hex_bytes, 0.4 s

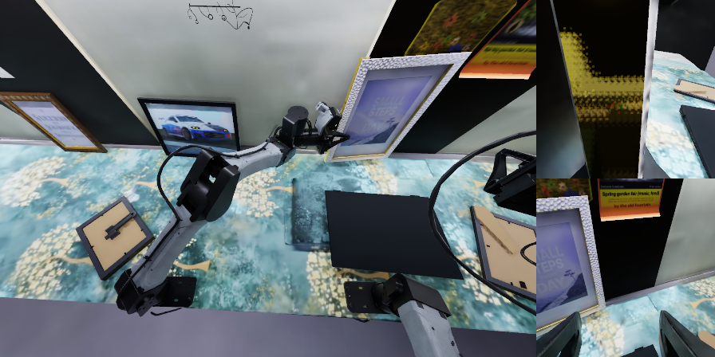R 406 212 144, 40 23 89, 92 -5 -40, 59. L 246 401 378, 100 1 7, 7 -13 -99, 15. Camera 553, -1 88 48, 100 1 0

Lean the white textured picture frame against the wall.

8008008007FF80180862B6FD7B67FE7EC7E67DFFFF
